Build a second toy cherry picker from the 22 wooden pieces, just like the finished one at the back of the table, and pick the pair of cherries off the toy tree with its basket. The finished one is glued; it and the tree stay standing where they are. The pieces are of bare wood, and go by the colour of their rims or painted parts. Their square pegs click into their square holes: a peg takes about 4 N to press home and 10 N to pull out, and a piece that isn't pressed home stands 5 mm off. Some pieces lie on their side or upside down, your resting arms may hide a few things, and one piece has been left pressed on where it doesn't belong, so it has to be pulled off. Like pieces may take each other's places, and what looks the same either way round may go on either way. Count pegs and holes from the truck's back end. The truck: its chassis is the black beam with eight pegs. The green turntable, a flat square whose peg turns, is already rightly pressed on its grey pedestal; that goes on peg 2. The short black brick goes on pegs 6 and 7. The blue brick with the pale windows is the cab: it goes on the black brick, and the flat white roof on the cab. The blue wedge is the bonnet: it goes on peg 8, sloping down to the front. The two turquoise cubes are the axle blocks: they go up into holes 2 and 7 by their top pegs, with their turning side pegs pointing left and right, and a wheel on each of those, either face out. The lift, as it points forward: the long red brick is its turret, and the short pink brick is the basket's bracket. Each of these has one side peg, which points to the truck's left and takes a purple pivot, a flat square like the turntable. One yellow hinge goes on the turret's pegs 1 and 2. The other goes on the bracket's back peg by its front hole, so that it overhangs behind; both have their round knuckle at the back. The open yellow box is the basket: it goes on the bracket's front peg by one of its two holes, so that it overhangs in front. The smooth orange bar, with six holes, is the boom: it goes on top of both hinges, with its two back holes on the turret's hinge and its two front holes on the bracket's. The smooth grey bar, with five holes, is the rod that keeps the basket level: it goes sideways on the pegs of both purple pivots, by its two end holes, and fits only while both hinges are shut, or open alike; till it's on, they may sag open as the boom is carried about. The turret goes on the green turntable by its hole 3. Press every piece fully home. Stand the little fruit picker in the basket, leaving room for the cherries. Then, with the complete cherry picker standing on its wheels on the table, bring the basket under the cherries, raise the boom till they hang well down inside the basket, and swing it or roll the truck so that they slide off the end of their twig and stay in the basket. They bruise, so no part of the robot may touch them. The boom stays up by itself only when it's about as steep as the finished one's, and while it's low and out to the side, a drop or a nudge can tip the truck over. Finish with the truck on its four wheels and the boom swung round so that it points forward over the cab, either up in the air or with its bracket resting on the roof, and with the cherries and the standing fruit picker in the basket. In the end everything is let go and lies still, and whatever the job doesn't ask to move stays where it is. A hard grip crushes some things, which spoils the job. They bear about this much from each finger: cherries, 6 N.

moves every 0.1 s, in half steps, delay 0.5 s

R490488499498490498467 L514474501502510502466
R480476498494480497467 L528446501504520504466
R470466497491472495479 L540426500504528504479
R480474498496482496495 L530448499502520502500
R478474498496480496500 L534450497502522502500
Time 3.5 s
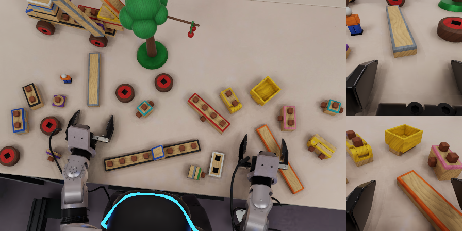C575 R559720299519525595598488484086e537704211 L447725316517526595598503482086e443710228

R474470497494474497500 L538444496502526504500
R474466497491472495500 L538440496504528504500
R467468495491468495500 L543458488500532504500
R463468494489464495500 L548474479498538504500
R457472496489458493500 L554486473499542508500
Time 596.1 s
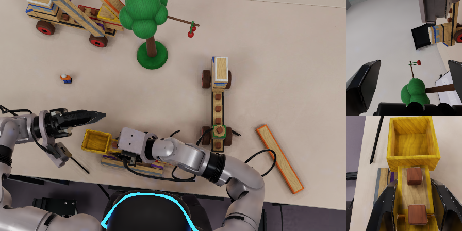C575 R461718290416553514518502598031e539691266 L461679300598499517497597525079e415662256

R498500500
R496498498
R496498498
hold
R498498498500500502518
R498498498500500502518
R496498498500500502516
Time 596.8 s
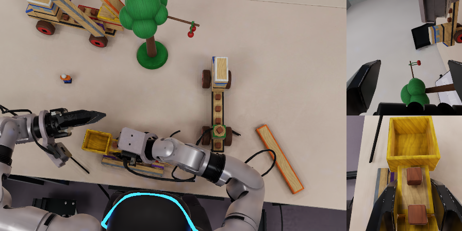C575 R461718290417554515519501598031e540691266 L461679300598499517497597525079e415662256

R486486497501496508500
R490488497501496506500
R492490499
R496494498
R500486498
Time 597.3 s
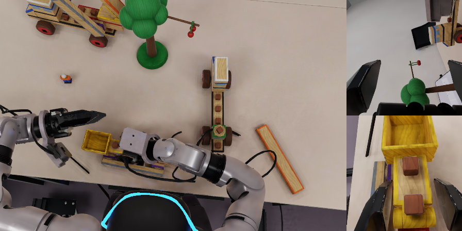C575 R463720290419556516521502598048e540691266 L461679300598499517497597525079e415662256

R504476498
R508454497
R514438499
R538440496497512506500
R559450492489524513500
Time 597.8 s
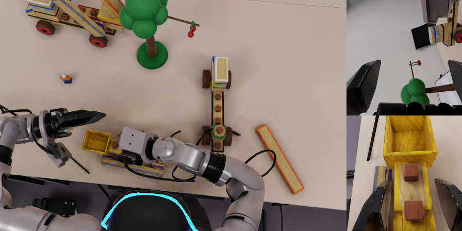C575 R462718290418554516520502598048e540691266 L461679300598499517497597525079e415662256

R558464494489524513500
R556460492489522515500
R562458494489526515500
R558466492489524513500
R559466490491524513500
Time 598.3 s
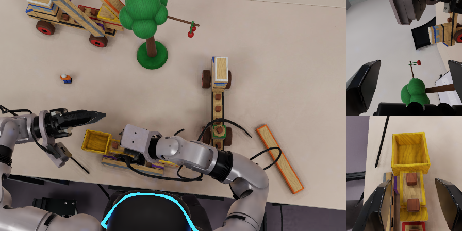C575 R468708290417552519525505597048e544689265 L461679300598499517497597525079e415662256

R567472491491526513500
R572474493491526511500
R572478493495524509500
R576484492497524506500e537488426
R581490490496526504500e532486416
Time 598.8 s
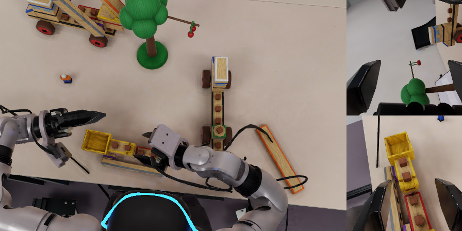C575 R480701288416546530541516590048e554690255 L461679300598499517497597525079e415662256

R554490497498518504500
R558492496500516500500
R566494493498520502500
R586500491496526500500
R560492500500518500500
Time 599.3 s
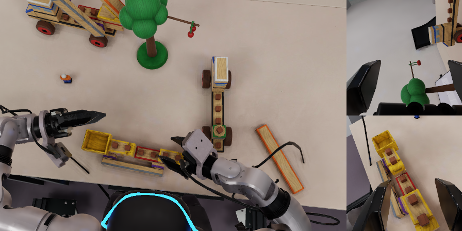C575 R497699286422544544558524578048e563687240 L461679300598499517497597525079e415662256

R564492502501516494500
R574498499499518492500
R592504495495522490500
R568502499499516492500
R570502499499514490500
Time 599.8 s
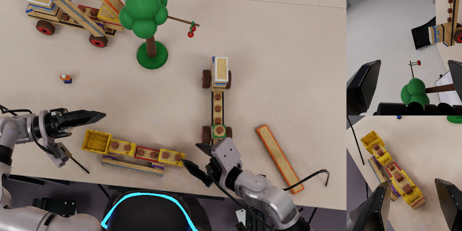C575 R510698284428544553567528568048e566684225 L461679300598499517497597525079e415662256

R578504494497514486500
R594506491494518484500
R570504495495514486500
R570504495497514486500
R578508492495514486500
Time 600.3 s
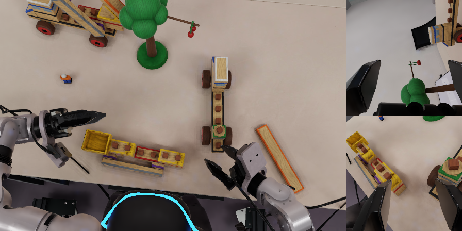C575 R523697283435546560575526561048e565680216 L461679300598499517497597525079e415662256

R595510488494518482500
R572508493495514486500
R568520493494510484500
R569534491494508482500
R583550488492508481500
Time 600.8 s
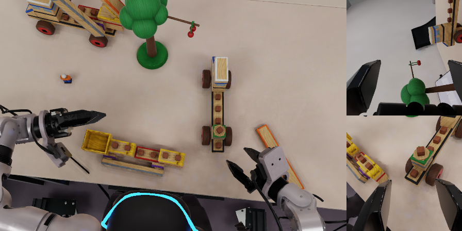C575 R538697282444552565582521554048e565677211 L461679300598499517497597525079e415662256

R561538490492506485500
R557544488490504485500
R559554486490502483500
R567562485488504481500
R553550485490504485500
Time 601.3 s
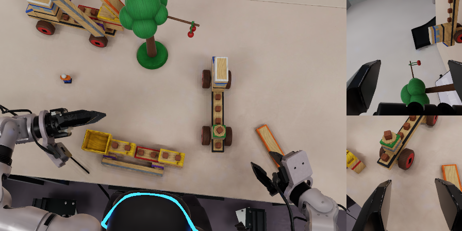C575 R553701281455558568587513547048e564675209 L461679300598499517497597525079e415662256

R539544492491502487500
R530542497493500489500
R526542499493502491500
R524536498493502491500
R522530496493502493500
